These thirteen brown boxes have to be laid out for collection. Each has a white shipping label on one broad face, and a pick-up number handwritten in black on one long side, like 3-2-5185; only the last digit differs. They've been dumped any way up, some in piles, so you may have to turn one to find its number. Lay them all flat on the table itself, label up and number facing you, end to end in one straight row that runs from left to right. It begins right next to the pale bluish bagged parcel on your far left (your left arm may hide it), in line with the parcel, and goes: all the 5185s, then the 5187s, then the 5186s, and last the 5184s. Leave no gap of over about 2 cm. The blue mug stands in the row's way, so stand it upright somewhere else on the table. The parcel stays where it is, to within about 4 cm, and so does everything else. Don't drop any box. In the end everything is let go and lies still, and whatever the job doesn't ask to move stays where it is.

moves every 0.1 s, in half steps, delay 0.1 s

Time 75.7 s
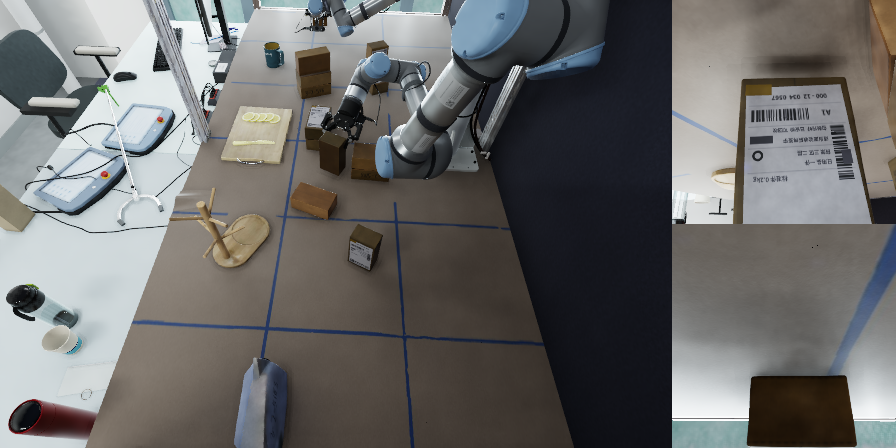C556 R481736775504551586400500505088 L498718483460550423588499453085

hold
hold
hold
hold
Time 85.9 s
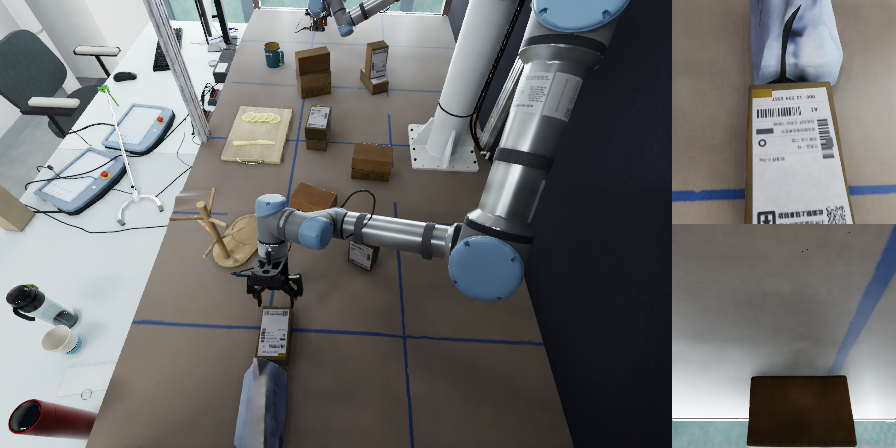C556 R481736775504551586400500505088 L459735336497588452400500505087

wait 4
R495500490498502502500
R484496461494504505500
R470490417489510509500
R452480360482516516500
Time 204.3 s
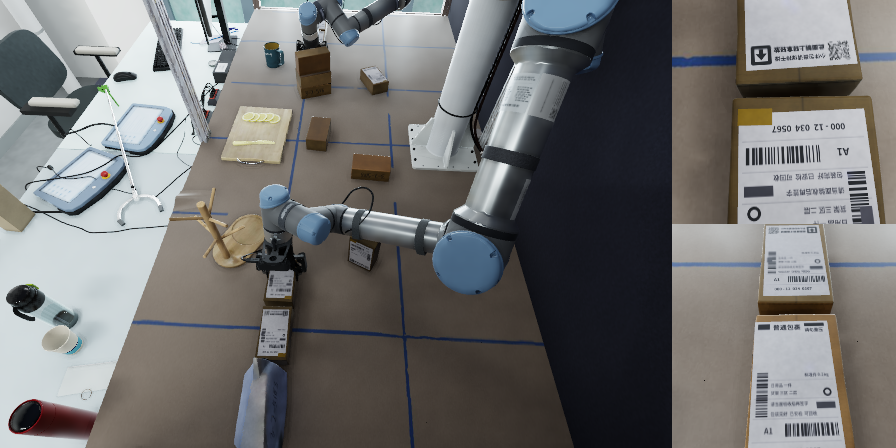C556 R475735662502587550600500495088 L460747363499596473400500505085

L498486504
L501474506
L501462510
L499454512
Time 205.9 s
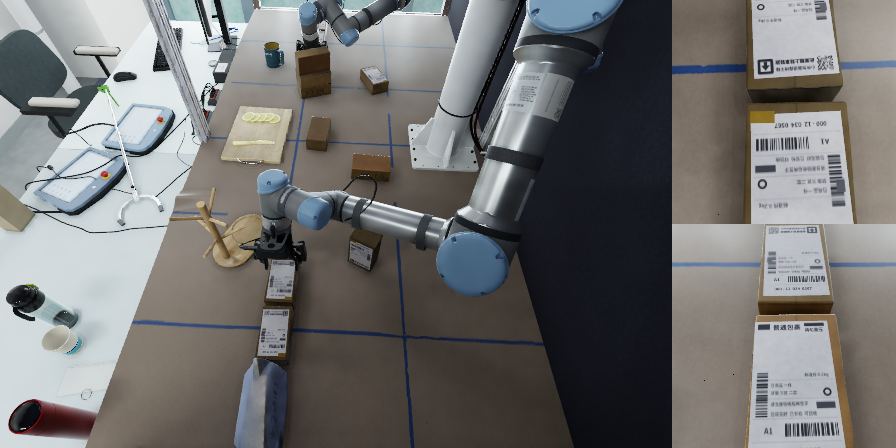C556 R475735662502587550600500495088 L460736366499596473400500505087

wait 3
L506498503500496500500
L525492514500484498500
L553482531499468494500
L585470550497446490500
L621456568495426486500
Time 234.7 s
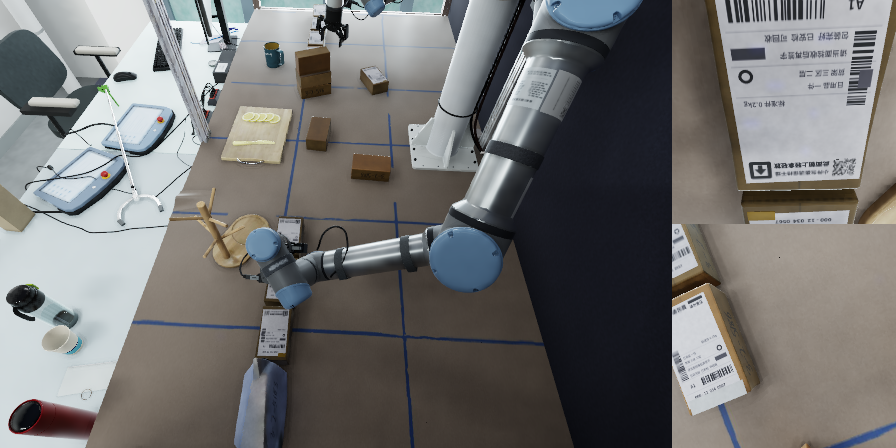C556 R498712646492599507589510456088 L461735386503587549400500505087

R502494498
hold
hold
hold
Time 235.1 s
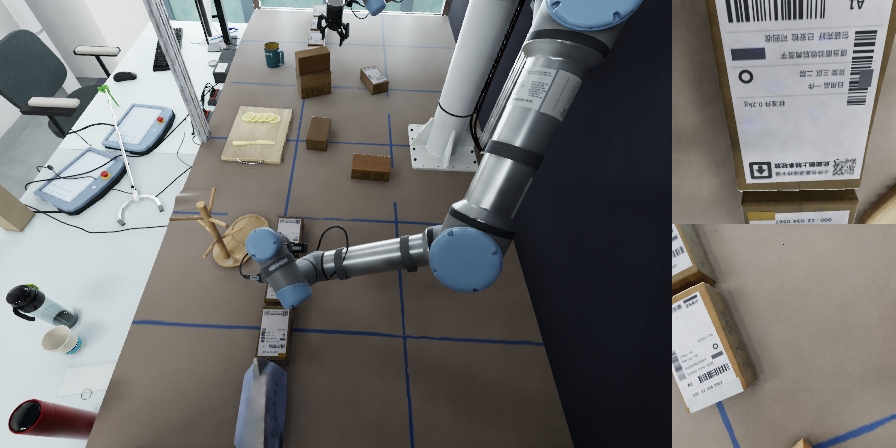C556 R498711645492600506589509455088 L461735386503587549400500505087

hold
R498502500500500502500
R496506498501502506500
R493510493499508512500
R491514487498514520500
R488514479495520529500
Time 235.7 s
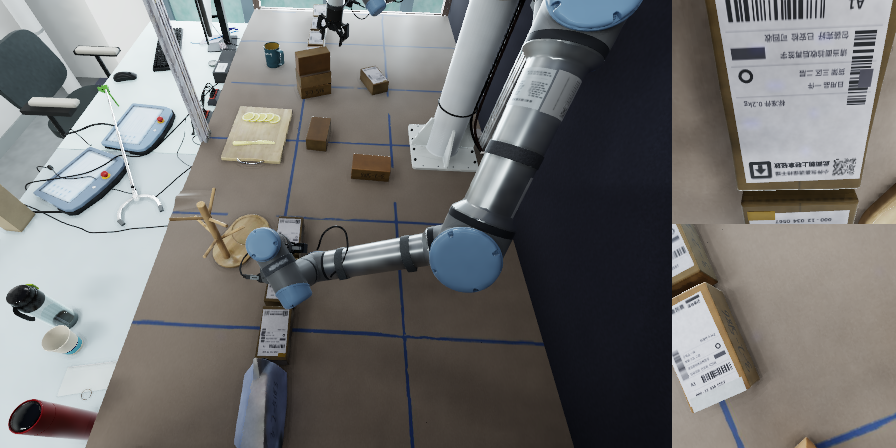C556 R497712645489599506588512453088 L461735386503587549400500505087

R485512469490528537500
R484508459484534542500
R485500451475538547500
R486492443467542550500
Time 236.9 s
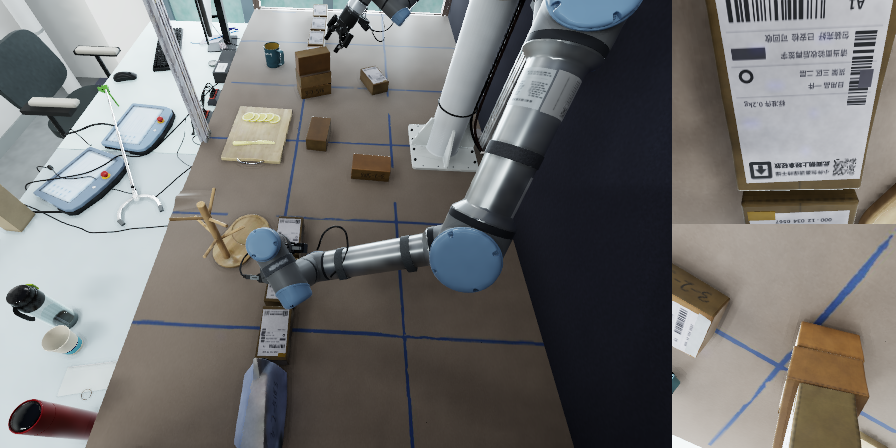C556 R495704626439578483542513410088 L461735386503587549400500505087

R513462473463520514500
R510476483475512509500
R507486489486506503500
R503492494492504501500
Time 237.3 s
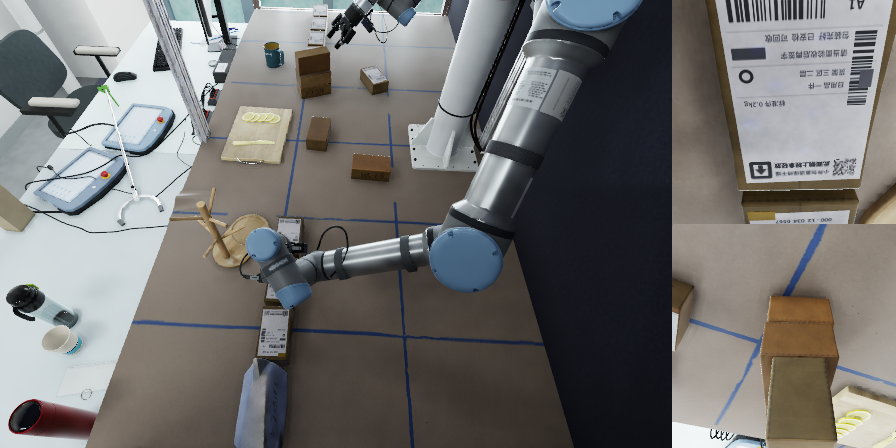C556 R496700624434572477535502406088 L461735386503587549400500505087

R502496496
hold
hold
hold
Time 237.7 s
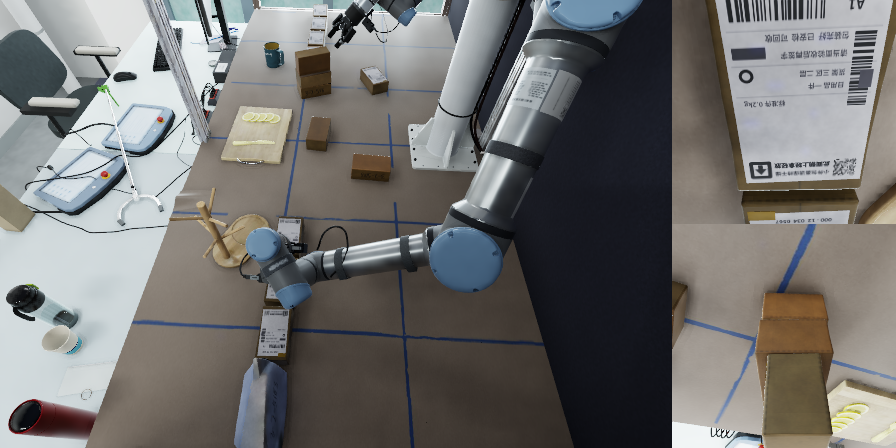C556 R496699623434571476533500406088 L461735386503587549400500505087

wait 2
R496510498500498500500
R490520499500496500500
R484528498
R478534498502494502500
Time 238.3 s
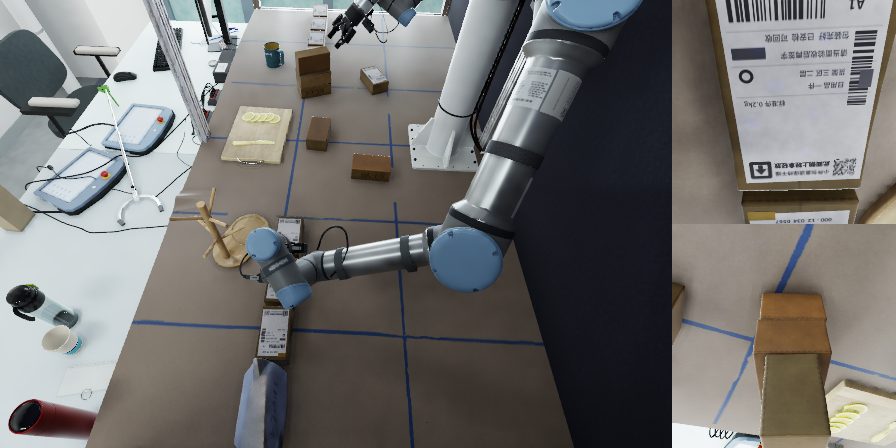C556 R496700623434571476534499406088 L461735386503587549400500505087

R474534497502496502490
R471534495502496502490
R471532493500498500490
R471530493
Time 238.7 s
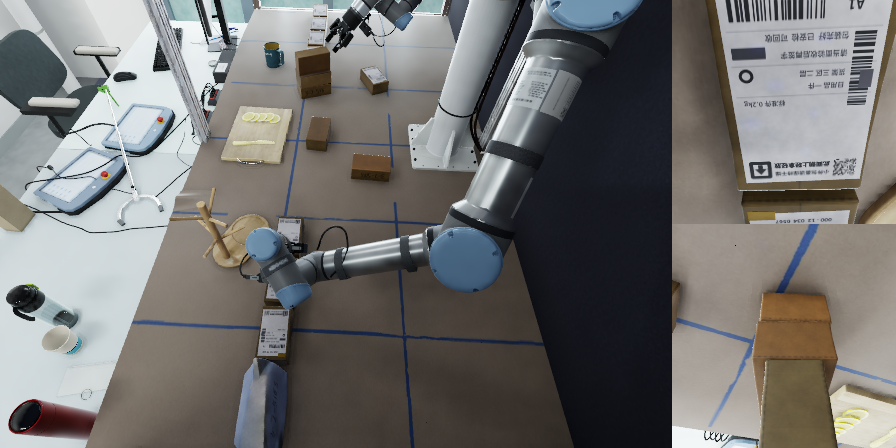C556 R493704622434571475536500407084 L461735386503587549400500505087

R471530493500500500494
R471530493
R471528493
R473528493
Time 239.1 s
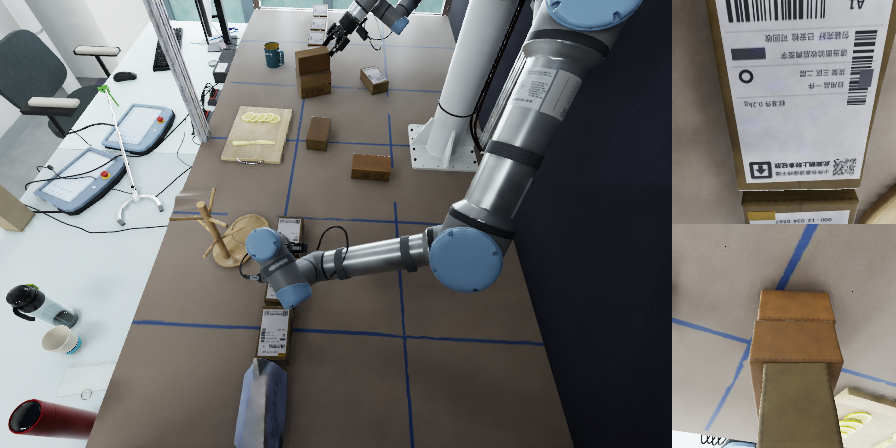C556 R490708621434571475536500407077 L461735386503587549400500505087

R477522494
R481518496500500500493
R483516496500500500493
R488512497500500500493
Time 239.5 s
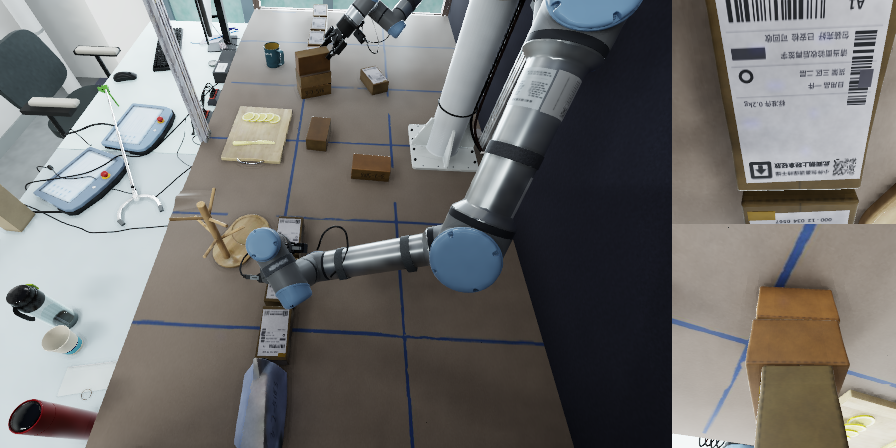C556 R488710620434571475536500407077 L461735386503587549400500505087

R490508499
R494502501500500500460
R496498502500500500460
R496494502500500500460
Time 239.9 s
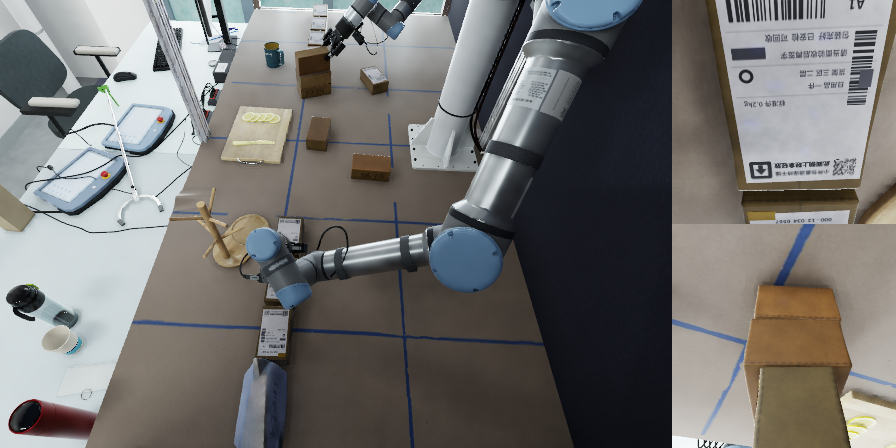C556 R487711619434571474536500407070 L461735386503587549400500505087

R496492502500500500460
R498490502500500502460
R498490500500500502460
R498480502500500502460
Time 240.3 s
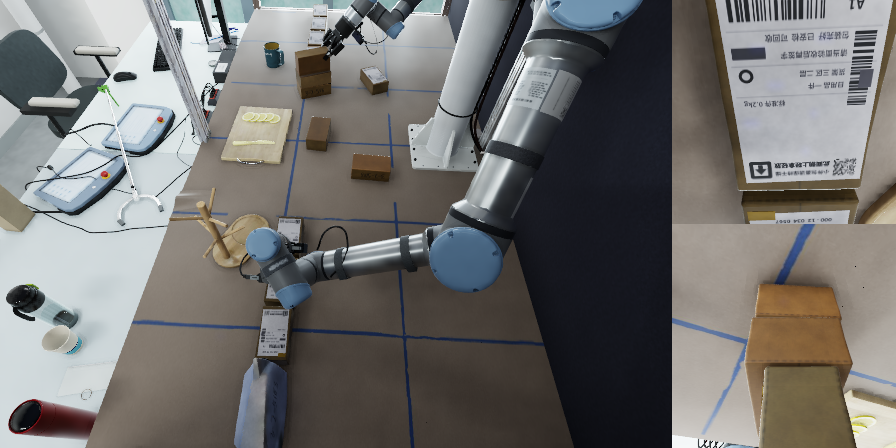C556 R487710619434571474536499407055 L461735386503587549400500505087

R498470502502500500460
R498460502
R498456502
R498466502
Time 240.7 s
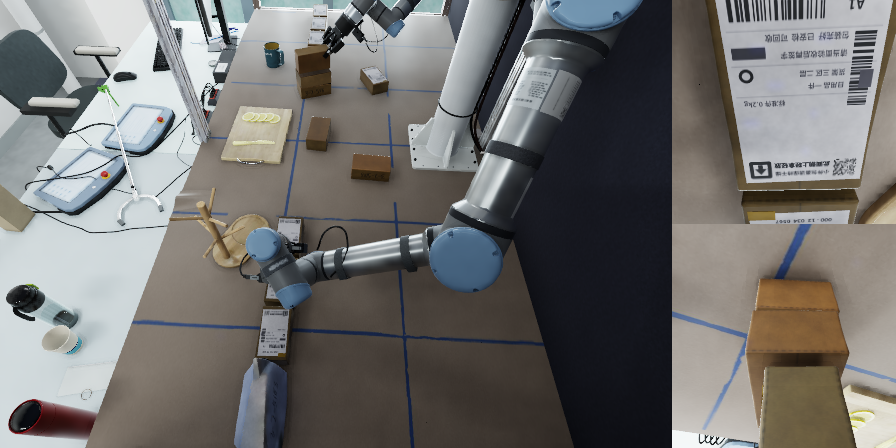C556 R487707619434571475536500407055 L461735386503587549400500505087

R498476502
R498486504
R498492504
R498496504
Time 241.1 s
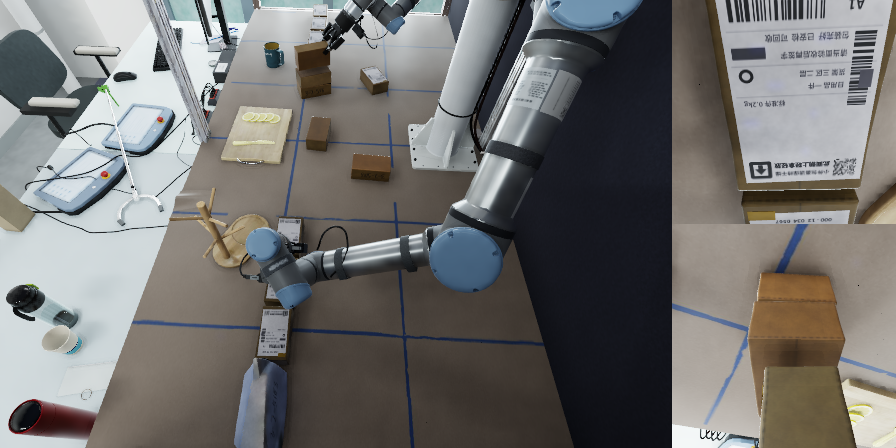C556 R486704619434571475536500407055 L461735386503587549400500505087

hold
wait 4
R502502496500498502490
R503502490506494503490
R506506477515488505490
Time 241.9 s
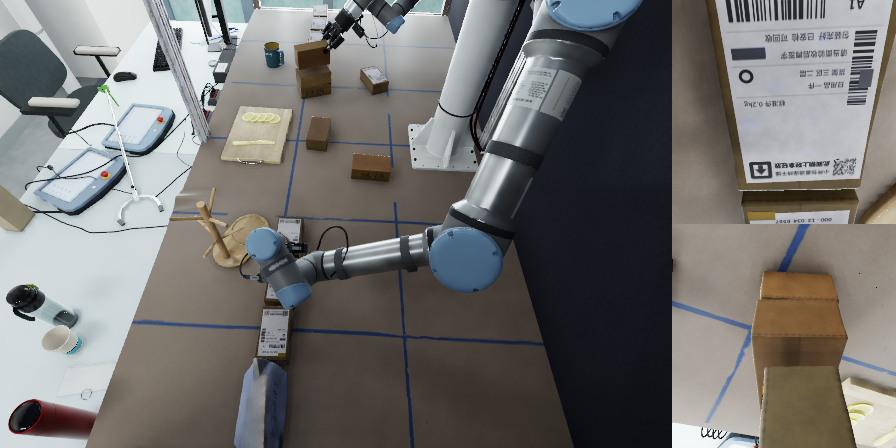C556 R486704620434571475536501407055 L461735386503587549400500505087

R511510465525480506490
R515510448537472508490
R519510434547464509490
R526510423556456513490
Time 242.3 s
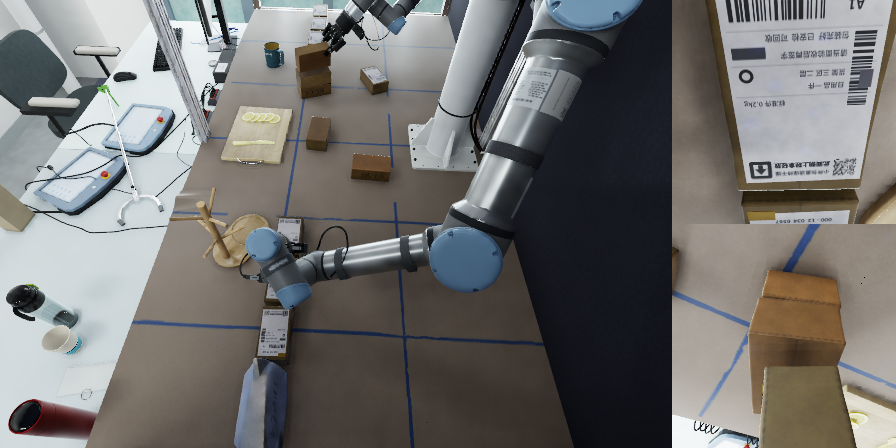C556 R487705616434572477544512411055 L461735386503587549400500505087

R532508416563448512490
R539506410570442513490
R547504407576436512490
R555500406580432514490
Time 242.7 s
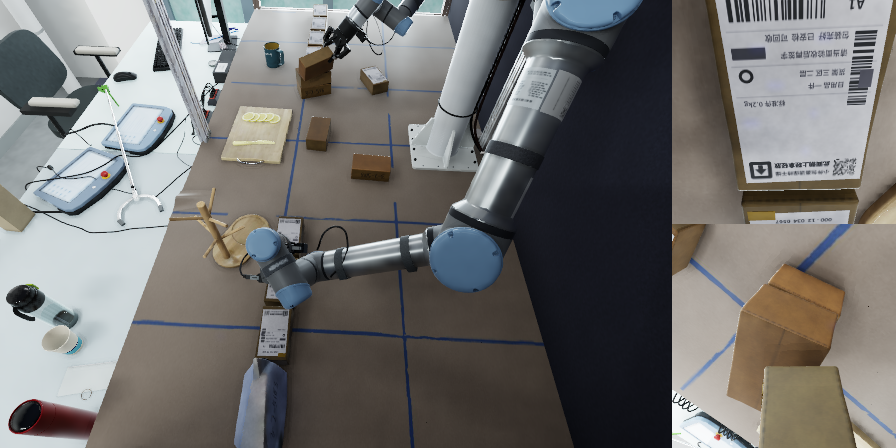C556 R491706606435574483560537429055 L461735386503587549400500505087

R561496407582430512490
R565492411584428512490
R566488417582428512490
R567484423579428510490
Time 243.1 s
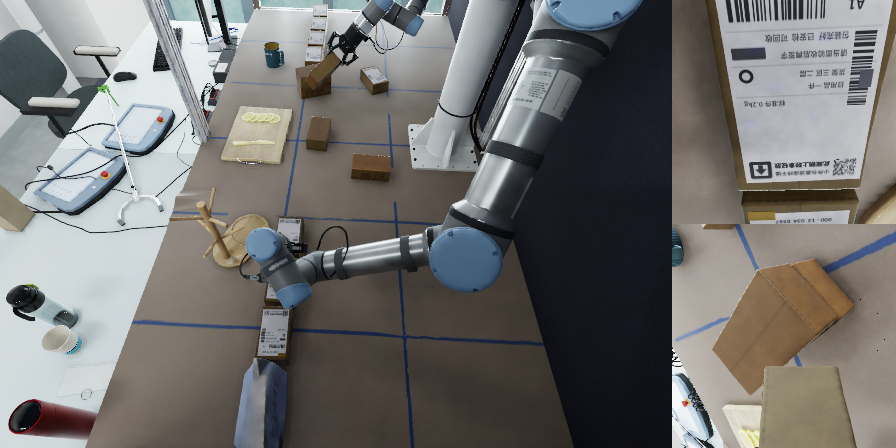C556 R497706596435575489572557461055 L461735386503587549400500505087

R565480429575432509490
R562480437569436507490
R557478446563442506490
R550480455555450505490
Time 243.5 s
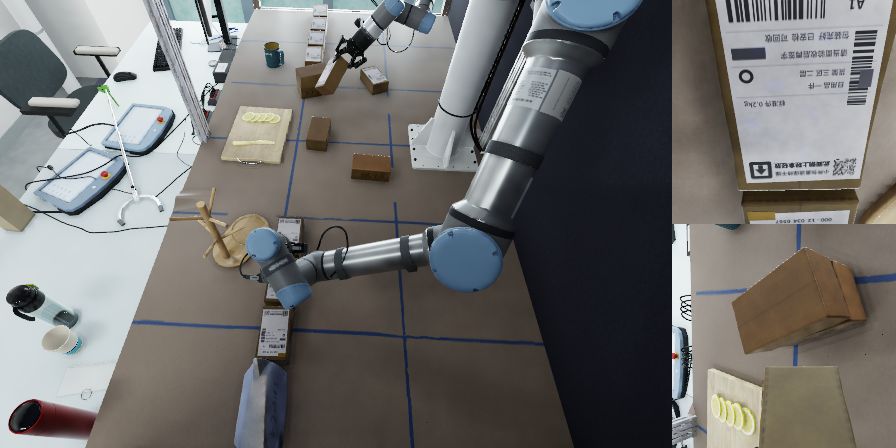C556 R505704588434575494575566503055 L461735386503587549400500505087

R541482464545458504490
R531486473532470503490
R520490482520480502490
R513494489510490501490
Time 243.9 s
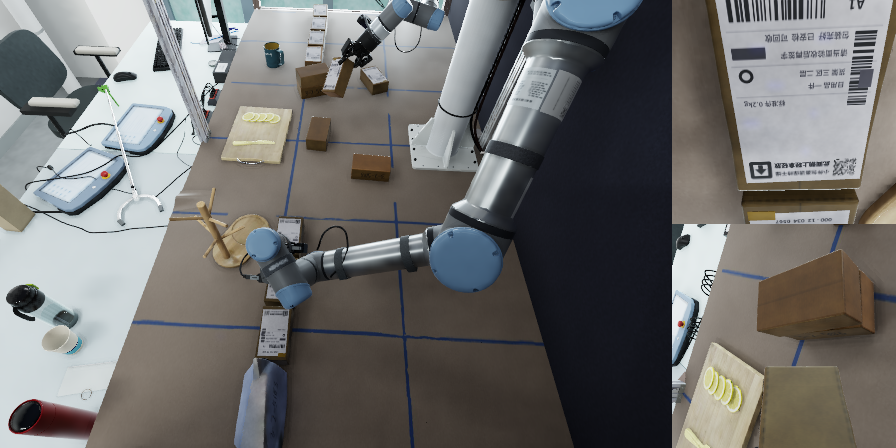C556 R510702583434575497571564529055 L461735386503587549400500505087

R507498493504494502490
R504498496
R502500498
hold
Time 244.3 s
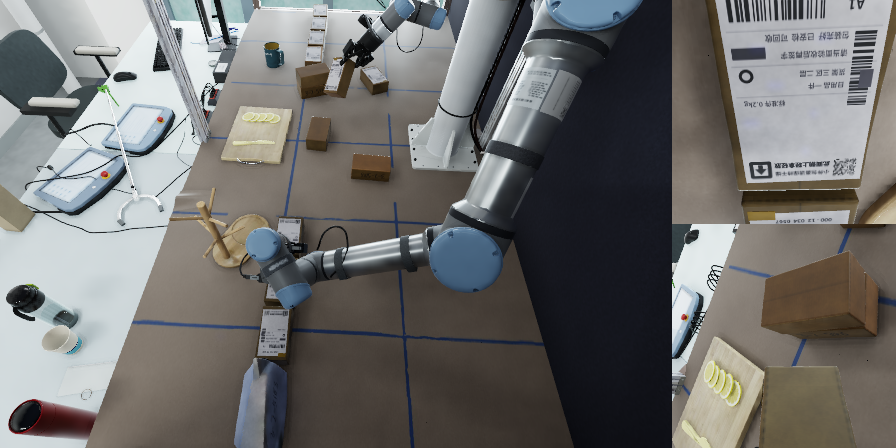C556 R511701582434575497570563534055 L461735386503587549400500505087

R504502496504498500490
R505508489510492501490
R510516481520482502490
R515526468532470503490
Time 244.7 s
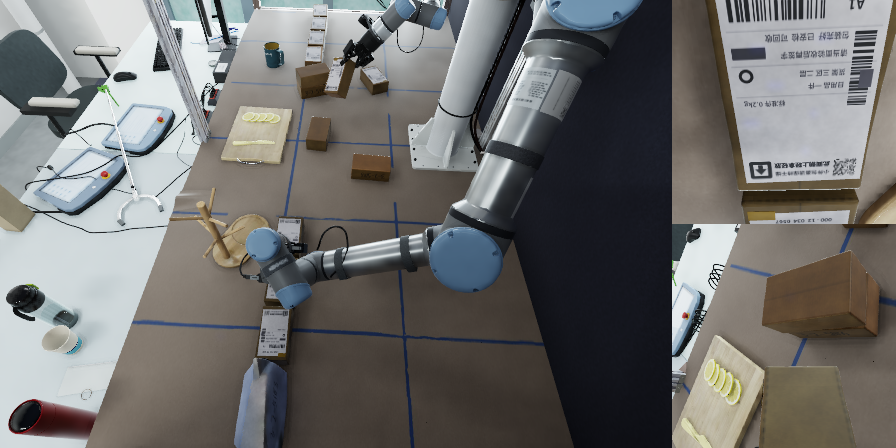C556 R511702582433575498569563536055 L461735386503587549400500505087

R524536457547456503490
R531544445559446504490
R538548436567438503490
R543552427573432505490
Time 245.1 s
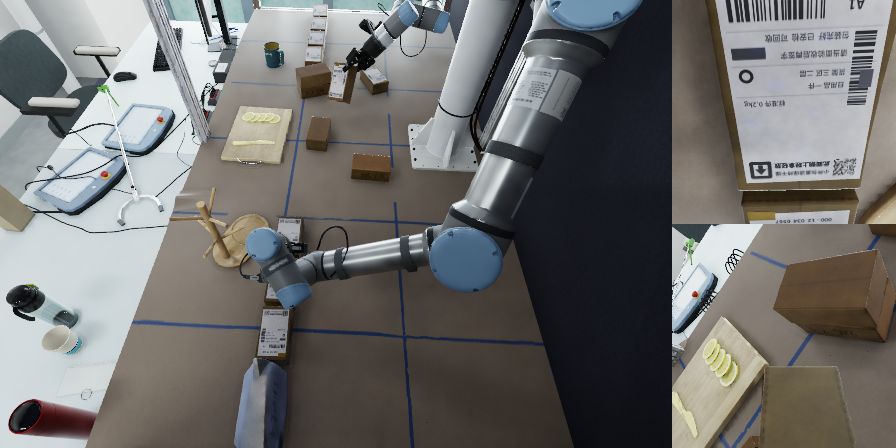C556 R515706576432574500558554561055 L461735386503587549400500505087

R549550423577428504490
R552548420579426504490
R554544420577428504490
R555538424573432505490
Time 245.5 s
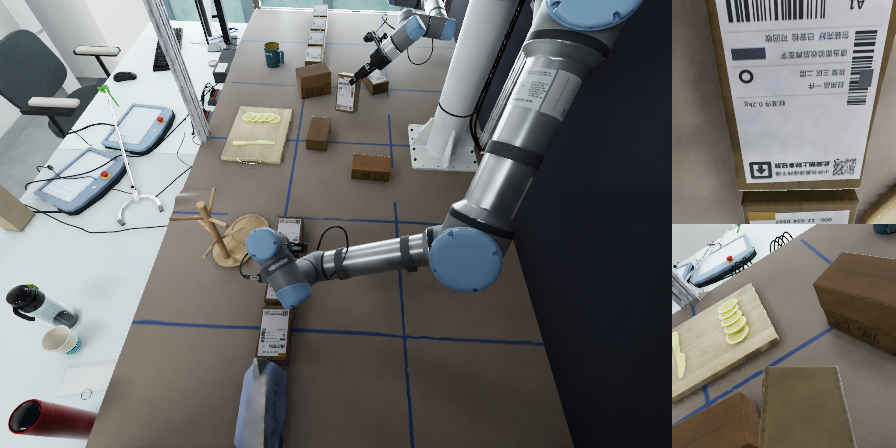C556 R520712567431572502535530589055 L461735386503587549400500505087

R551532431565440504490
R545524443555450505490
R534518456540462502490
R521512472526476501490
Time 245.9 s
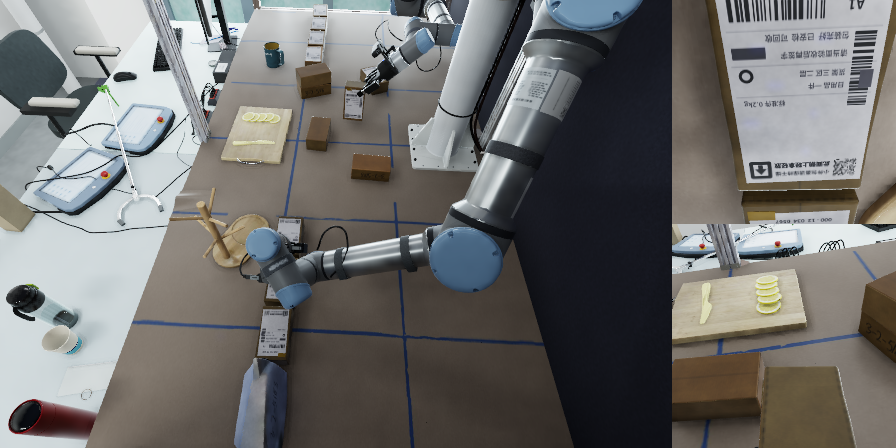C556 R526715559429570504511506599055 L461735386503587549400500505087

R513506485514486501490
R505504491508494501490
R502502496
hold
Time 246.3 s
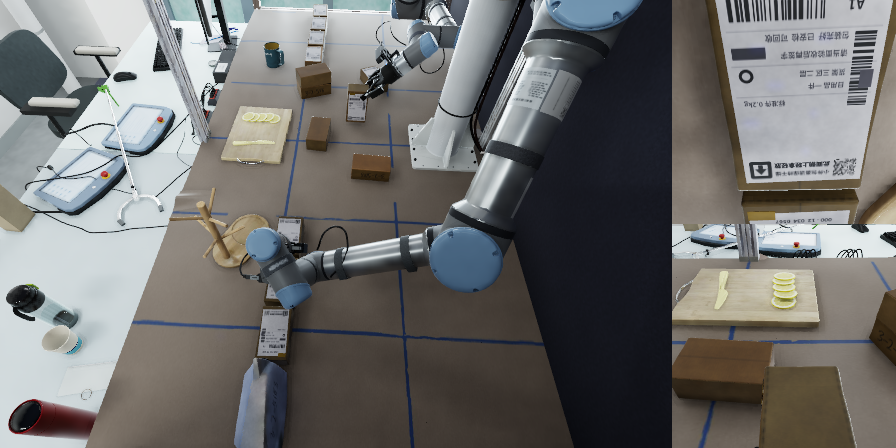C556 R528716557428569504505500600055 L461735386503587549400500505087

hold
hold
hold
hold
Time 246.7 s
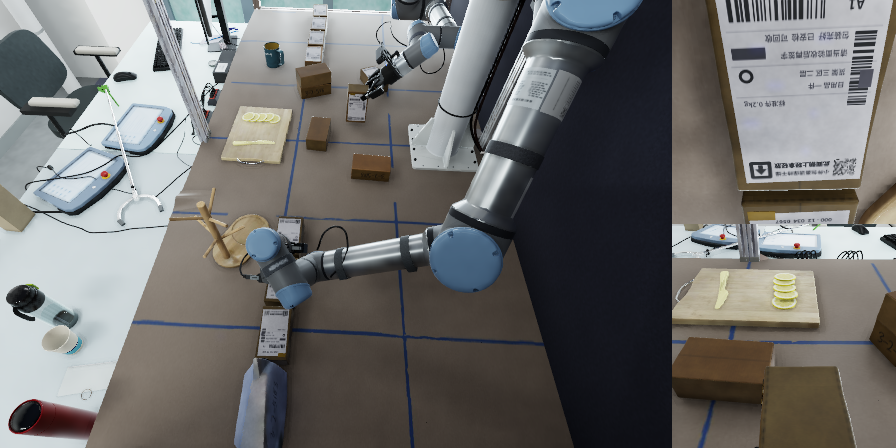C556 R528716557428569504505499600055 L461735386503587549400500505087

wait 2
R500512502
R500524502
R500532502
R500536502
R500536502
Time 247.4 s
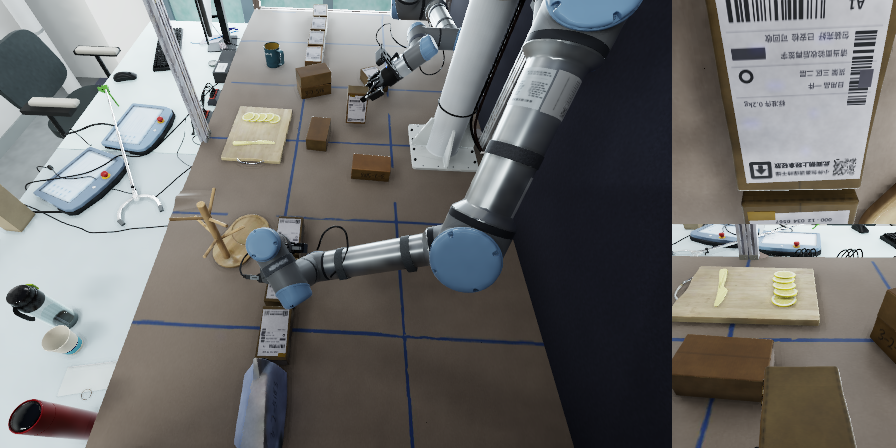C556 R528719557428569504505499600055 L461735386503587549400500505087

R500530500
R500526500
R500518500
R500512500
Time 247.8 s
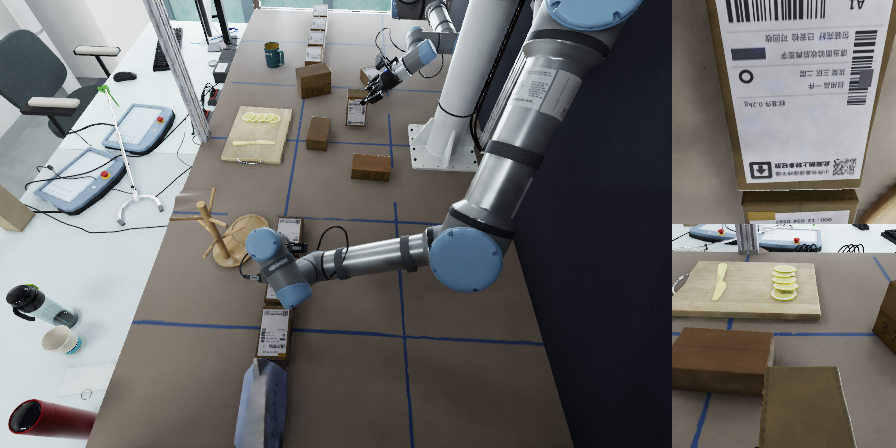C556 R528722557428569504505499600055 L461735386503587549400500505087

R500506502498500500533
R502502502498500500533
R502500502500500500533
R502498500500500500533
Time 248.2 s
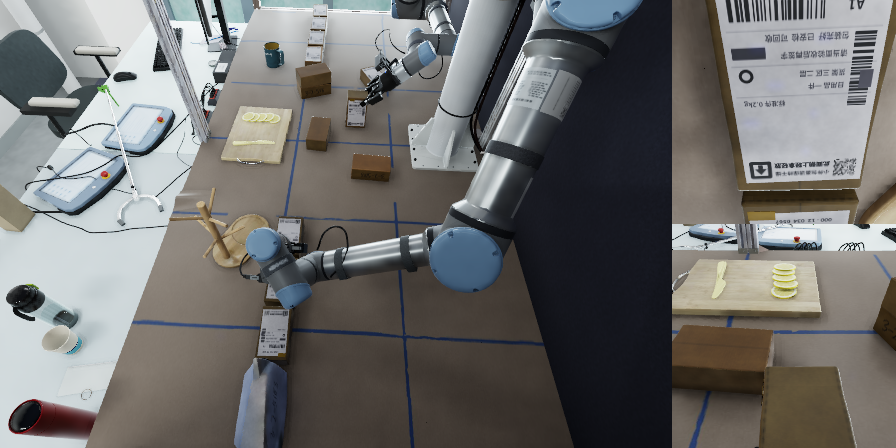C556 R528723557428569504505500600055 L461735386503587549400500505087

R510490499500500500533
R518482498500500500517
R526472497
R532468499
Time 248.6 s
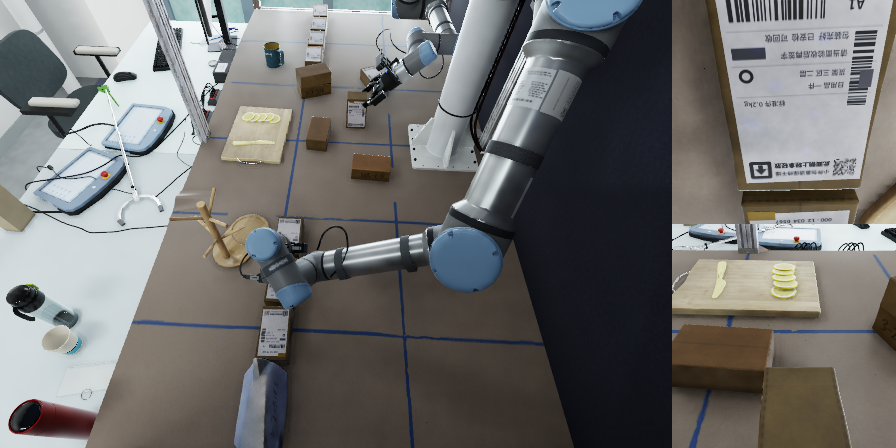C556 R529722557428569504505500600088 L461735386503587549400500505087

R528470499
R528470499
R530468499
R532468499
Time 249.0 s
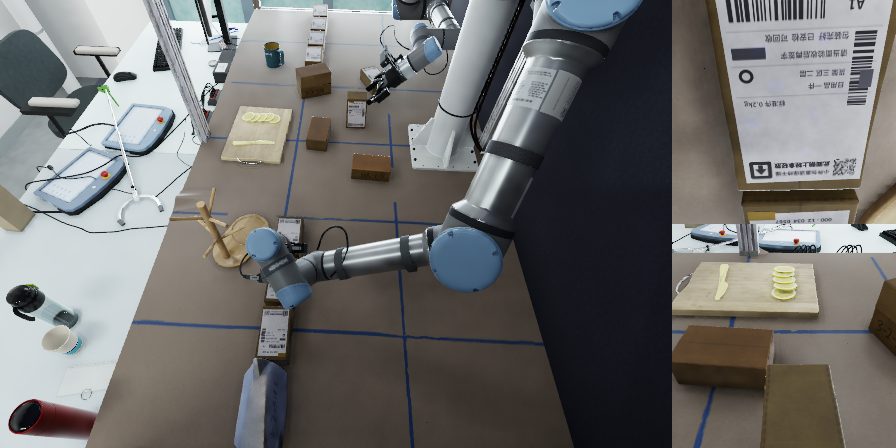C556 R533719557428569504505500600088 L461735386503587549400500505087

R534466497
R528470497
R520478498
R512484499
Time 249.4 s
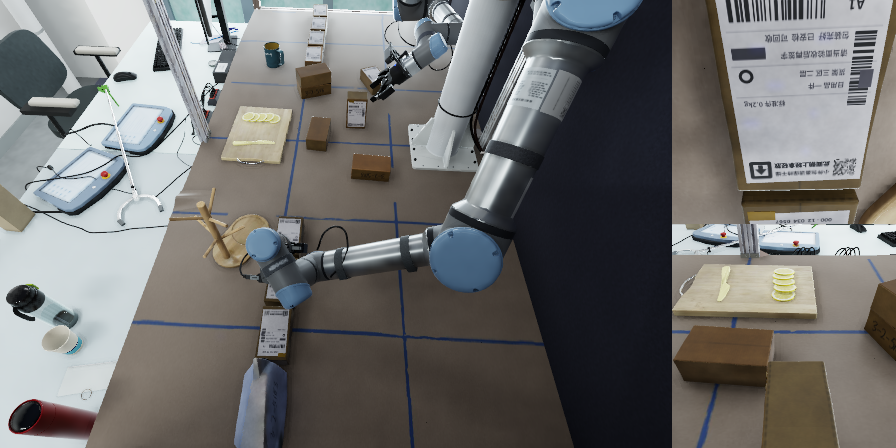C556 R536716557428569504505500600088 L461735386503587549400500505087

R506490499
R504494498
R502496498
hold
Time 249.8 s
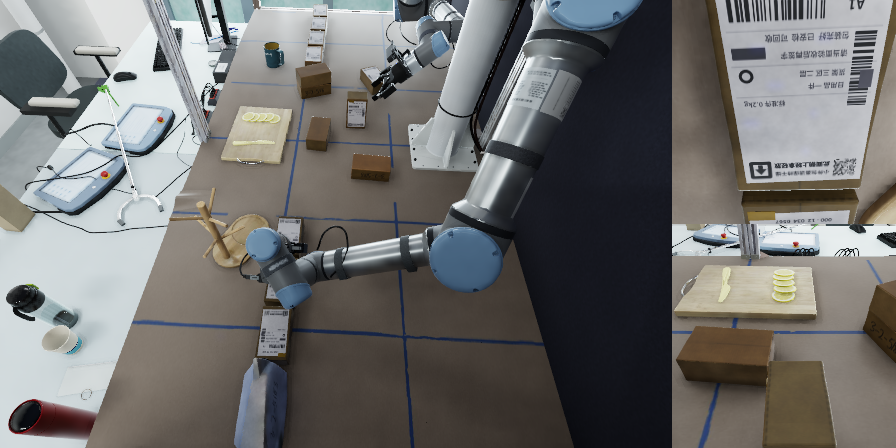C556 R537714557428569504505500600088 L461735386503587549400500505087

hold
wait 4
R502490516
R504462556
R508426604
